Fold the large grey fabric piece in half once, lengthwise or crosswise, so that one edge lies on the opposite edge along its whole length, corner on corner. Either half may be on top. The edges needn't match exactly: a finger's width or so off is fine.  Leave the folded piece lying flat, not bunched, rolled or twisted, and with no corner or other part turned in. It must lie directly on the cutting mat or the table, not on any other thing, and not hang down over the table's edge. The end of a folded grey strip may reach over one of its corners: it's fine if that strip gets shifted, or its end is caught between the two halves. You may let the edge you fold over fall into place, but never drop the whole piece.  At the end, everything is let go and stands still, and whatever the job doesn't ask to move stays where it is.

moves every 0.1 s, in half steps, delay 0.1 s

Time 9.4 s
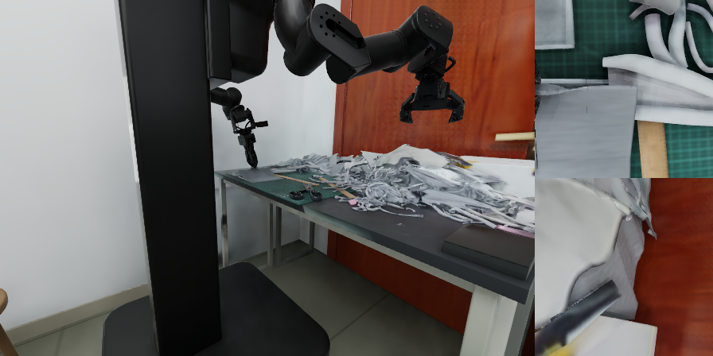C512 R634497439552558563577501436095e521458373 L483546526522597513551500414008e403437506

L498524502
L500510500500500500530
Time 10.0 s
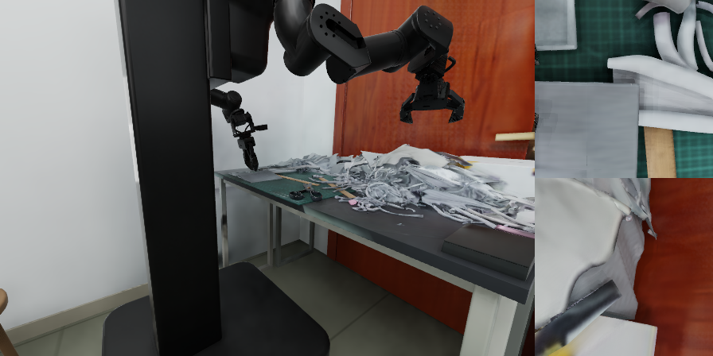C512 R634497439552558563577501436095e521458373 L482546526522597513551500414049e402437506

L508402479500500500540
L516394462502502500532e484500462
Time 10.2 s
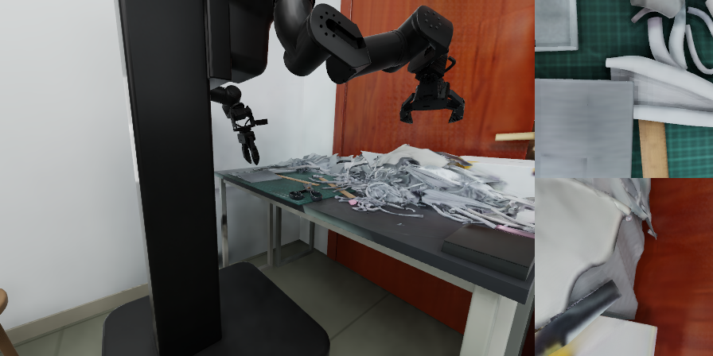C512 R634497439552558563577501436095e521458373 L483536523521597513551500414074e400436505

L523396451502502498520e492514449
L516438466500500496509
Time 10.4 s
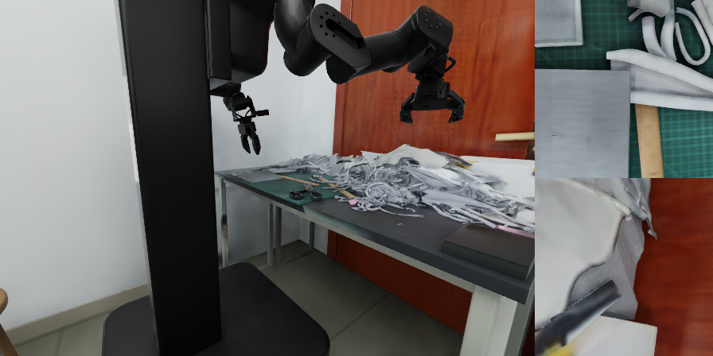C512 R634497439552558563577501436095e521458373 L484526518521597513551500414092e399436501

L507480493
hold
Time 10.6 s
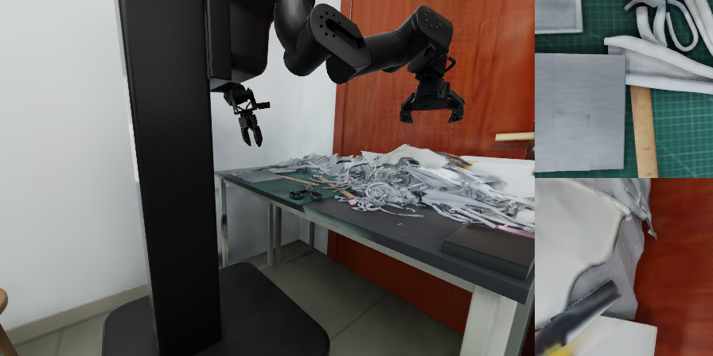C512 R634497439552558563577501436095e521458373 L485523517522597513551500414095e399436499

hold
hold
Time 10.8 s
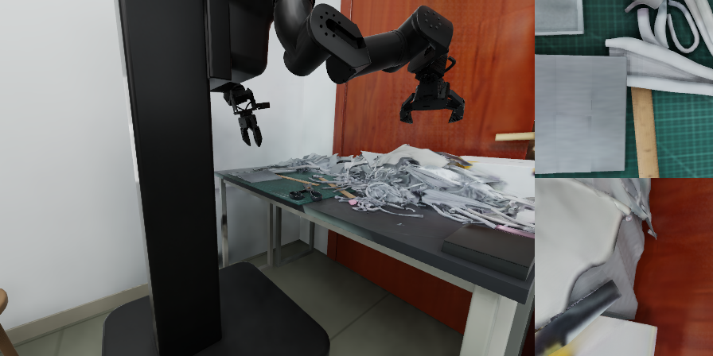C512 R634497439552558563577501436095e521458373 L485523517522597513551500414095e399436499

hold
hold
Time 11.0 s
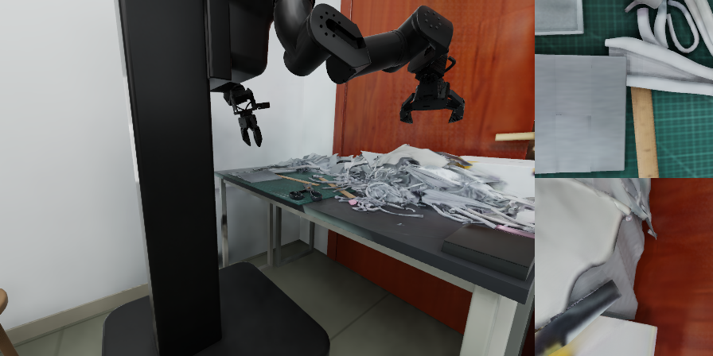C512 R634497439552558563577501436095e521458373 L485523517522597513551500414095e399436499

hold
hold
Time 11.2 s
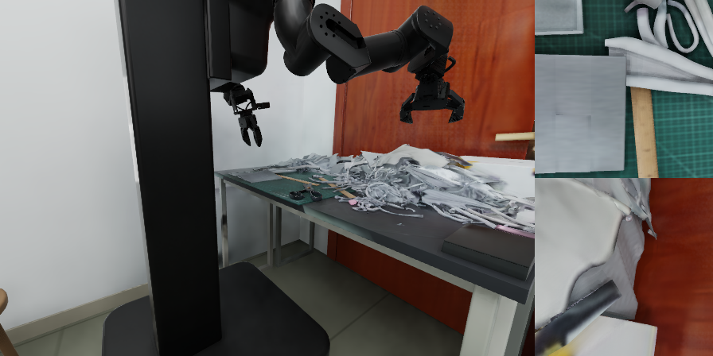C512 R634497439552558563577501436095e521458373 L485523517523597513551500414095e399436499

hold
hold
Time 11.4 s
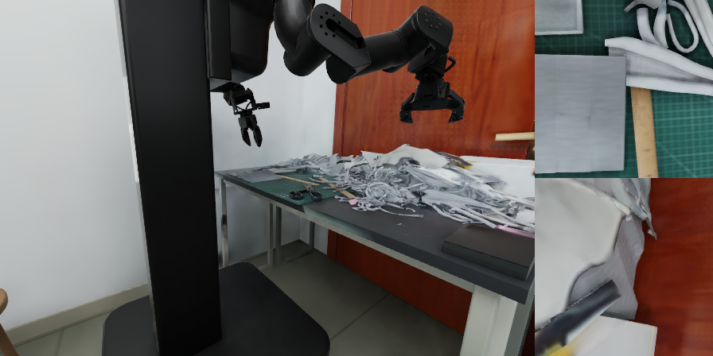C512 R634497439552558563577501436095e521458373 L485523517523597513551500414095e399436499

hold
hold
